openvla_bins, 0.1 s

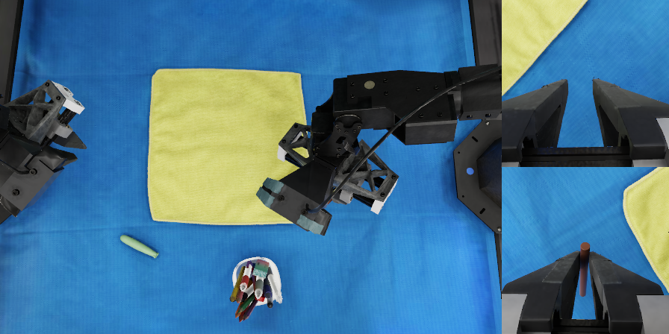R 118 40 641, 6 51 86, -81 -47 34, 5. L -255 -23 640, 36 21 91, -67 74 10, 17. Camera 791, 2 -22 -98

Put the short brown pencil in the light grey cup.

116 137 119 112 114 132 0 128 128 128 128 128 128 66
